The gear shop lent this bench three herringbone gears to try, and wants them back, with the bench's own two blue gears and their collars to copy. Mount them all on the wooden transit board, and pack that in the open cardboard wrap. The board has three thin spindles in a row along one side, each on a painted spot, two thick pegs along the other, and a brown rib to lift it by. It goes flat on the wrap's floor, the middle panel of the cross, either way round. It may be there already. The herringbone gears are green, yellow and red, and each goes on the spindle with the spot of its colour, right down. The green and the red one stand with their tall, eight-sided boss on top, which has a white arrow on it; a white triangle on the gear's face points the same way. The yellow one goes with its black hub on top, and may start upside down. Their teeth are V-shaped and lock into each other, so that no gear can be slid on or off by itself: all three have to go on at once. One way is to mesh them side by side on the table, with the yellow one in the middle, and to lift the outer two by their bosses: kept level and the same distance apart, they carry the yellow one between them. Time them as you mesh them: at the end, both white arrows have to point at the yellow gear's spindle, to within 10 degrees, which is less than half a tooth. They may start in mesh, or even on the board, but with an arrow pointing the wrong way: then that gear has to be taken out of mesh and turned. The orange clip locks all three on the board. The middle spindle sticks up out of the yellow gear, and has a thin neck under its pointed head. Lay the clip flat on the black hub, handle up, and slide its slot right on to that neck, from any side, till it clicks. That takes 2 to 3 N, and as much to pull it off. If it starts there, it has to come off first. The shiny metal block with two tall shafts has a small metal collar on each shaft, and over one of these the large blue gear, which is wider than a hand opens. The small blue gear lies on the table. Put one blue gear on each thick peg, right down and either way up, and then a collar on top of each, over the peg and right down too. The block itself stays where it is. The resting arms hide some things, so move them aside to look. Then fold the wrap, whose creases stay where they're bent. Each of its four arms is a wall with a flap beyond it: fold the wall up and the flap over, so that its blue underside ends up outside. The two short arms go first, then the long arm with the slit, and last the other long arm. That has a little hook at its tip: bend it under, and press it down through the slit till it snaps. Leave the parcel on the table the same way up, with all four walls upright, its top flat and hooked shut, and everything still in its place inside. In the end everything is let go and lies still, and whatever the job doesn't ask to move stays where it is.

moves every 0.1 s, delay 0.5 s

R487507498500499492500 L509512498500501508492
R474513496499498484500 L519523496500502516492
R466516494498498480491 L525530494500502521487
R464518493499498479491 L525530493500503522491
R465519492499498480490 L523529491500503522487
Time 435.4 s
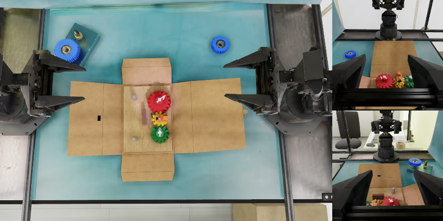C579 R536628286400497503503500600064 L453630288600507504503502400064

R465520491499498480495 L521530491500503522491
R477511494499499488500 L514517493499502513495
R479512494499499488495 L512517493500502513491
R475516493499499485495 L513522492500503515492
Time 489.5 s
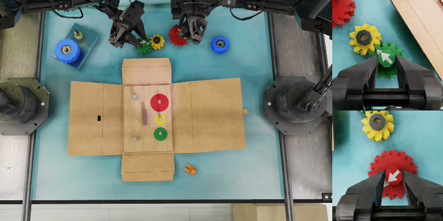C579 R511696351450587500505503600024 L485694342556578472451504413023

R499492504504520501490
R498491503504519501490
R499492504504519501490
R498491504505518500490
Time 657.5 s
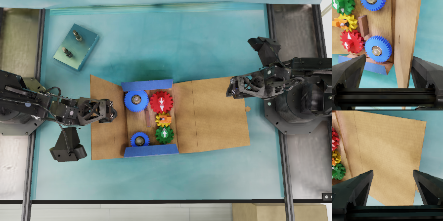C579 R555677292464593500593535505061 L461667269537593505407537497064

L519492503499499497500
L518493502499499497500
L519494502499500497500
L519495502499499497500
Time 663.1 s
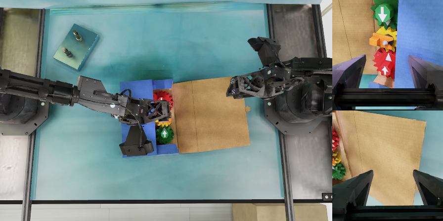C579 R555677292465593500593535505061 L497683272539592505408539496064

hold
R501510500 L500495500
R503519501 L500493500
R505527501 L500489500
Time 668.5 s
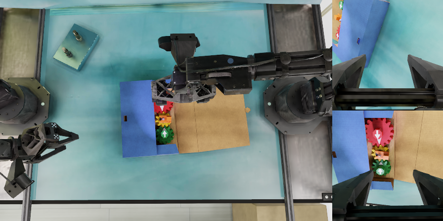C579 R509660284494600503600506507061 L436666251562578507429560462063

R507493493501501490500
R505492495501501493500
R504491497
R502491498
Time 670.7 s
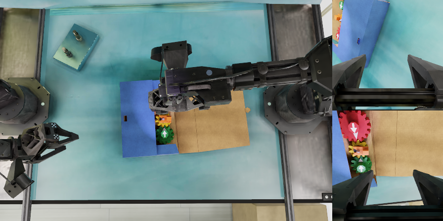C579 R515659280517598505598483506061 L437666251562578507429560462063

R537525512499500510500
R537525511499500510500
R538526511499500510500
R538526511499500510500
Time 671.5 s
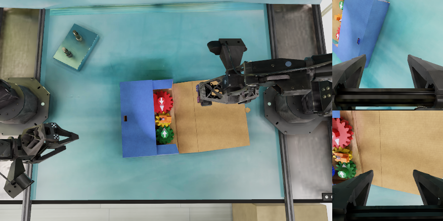C579 R537668286488599503599512507061 L437666251562578507429560462063

R523530507499500504500
R514533503
R508533502
R505532500499500496500
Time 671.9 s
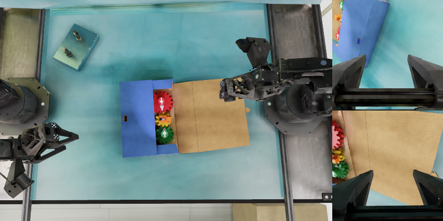C579 R549673290472596502596528507061 L437666251562578507429560462063

R504530500499500496500
R505527500499500495500
R505521500499500496500
R506519501499500496500
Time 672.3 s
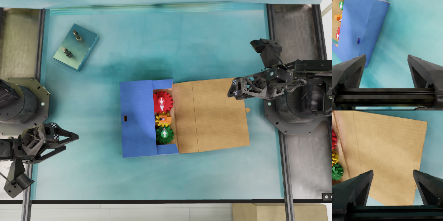C579 R556680292462592501592538507061 L437666251562578507429560462063

R506519501500500496500
R506520501500500495500
R506520500499500495500
R507520499499500495500
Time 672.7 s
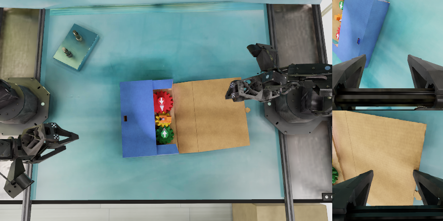C579 R556686292461592501592539506061 L437666251562578507429560462063

R507518499499500495500
R507515500499500495500
R507513500499500496500
R507512500500500496500
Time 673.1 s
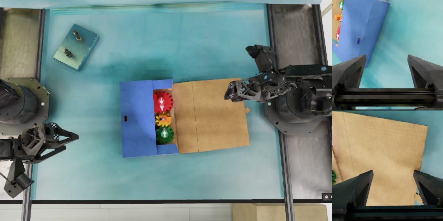C579 R556689293461592501592539506061 L437666251562578507429560462063

R507512500500500495500
R507512499500499495500
R505508499499500497500
R503505500
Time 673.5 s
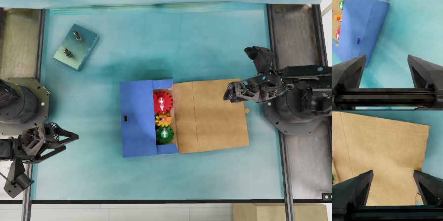C579 R556691292461592501592539506061 L437666251562578507429560462063

R502503500
R501502500
hold
hold
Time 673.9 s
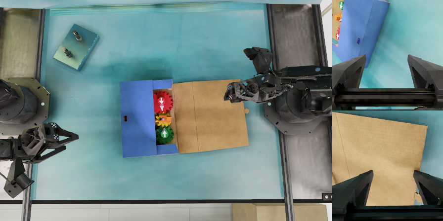C579 R557693293463593501593536506061 L436666251562578507429560462063

hold
R502497500
R503495501
R505495503
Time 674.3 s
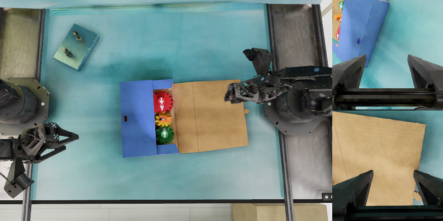C579 R558694292465594500593535506061 L436666251562578507429560462063

R506496505
R508499506
R508499506
R505499504
R502499501
hold
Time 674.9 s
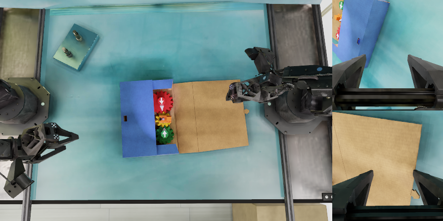C579 R559693293465594500593535506061 L436666251562578507429560462063

hold
R499502499
R498505499
R498507500
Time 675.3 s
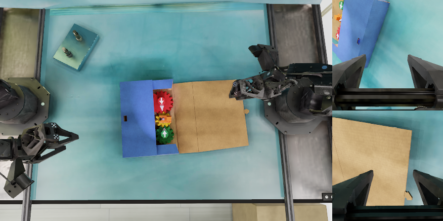C579 R562693295465594500594535506061 L436666251562578507429560462063

R498509499
R498509499
R497509499
R497509499
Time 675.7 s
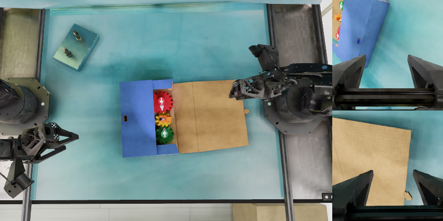C579 R562693295465594500593535506061 L436666251562578507429560462063

R498509499
R499506498
R499503498
hold
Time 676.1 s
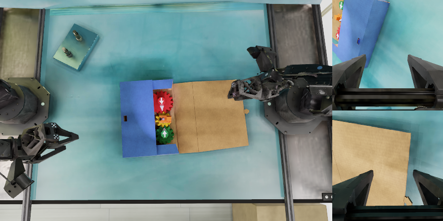C579 R561697295465594500593535505061 L436666251562578507429560462063

R497500499
R495500499
R494499498
R491498499
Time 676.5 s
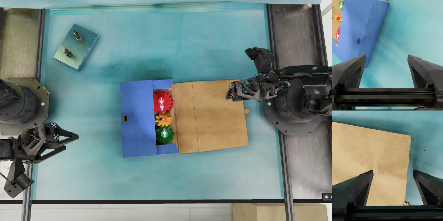C579 R561699295465594500593535505061 L436666251562578507429560462063

R492497500
R493497500
R494496500
R494496500
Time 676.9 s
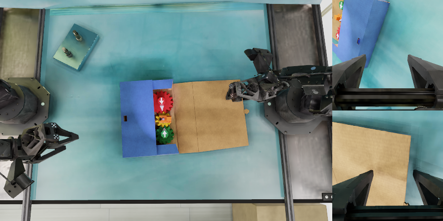C579 R561700295466594500594534505061 L436666251562578507429560462063

R494496500
R494496500
R496498500
R497499500
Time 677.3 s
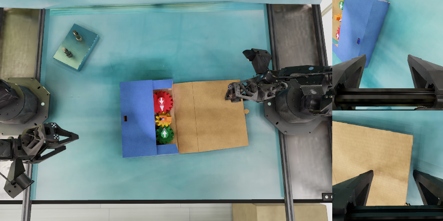C579 R560700295466594500594534506061 L436666251562578507429560462063

R498499500
hold
hold
hold
R498500499
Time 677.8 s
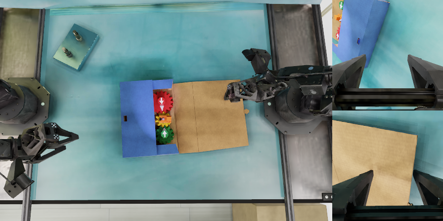C579 R559699295465594500593535506061 L436666251562578507429560462063

R495500500
R494493500
R495488500
R495483500
R495480500
R493477500
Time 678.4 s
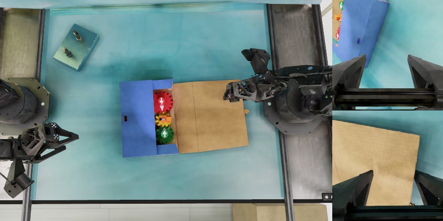C579 R558699294465594500593535506061 L436666251562578507429560462063

R492477500
R489474499
R487472500
R483469500
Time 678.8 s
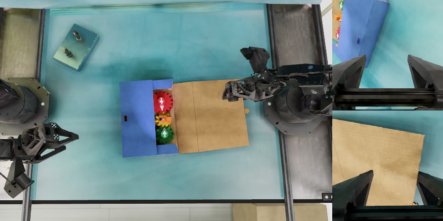C579 R557696294466594500594534505061 L436666251562578507429560462063

R482467500
R480467499
R479468499
R477469499
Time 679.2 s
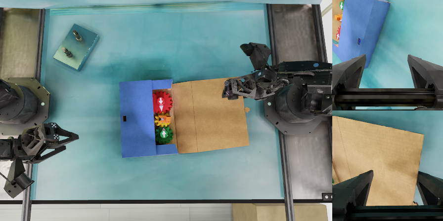C579 R554689294466594500594534505061 L436666251562578507429560462063

R475471498
R471472499
R468473498
R465475498
